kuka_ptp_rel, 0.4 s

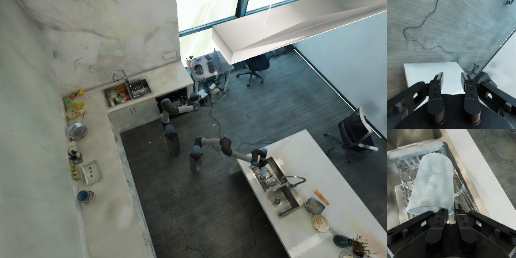R joints -245 -31 43 -112 -121 68, 379 -1050 488, -40 -36 -84, -69 72 2, 10. L joints -198 -78 108 -158 -115 -107, 623 81 640, 41 -57 -71, 87 0 50, 35. Camera -727 -806 2987, 35 29 -89, 64 -77 0

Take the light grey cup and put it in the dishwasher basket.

R: PTP_REL {A1 0.07, A2 -0.82, A3 -0.17, A4 1.03, A5 -0.01, A6 0.08}
R: GRIP(0.1)
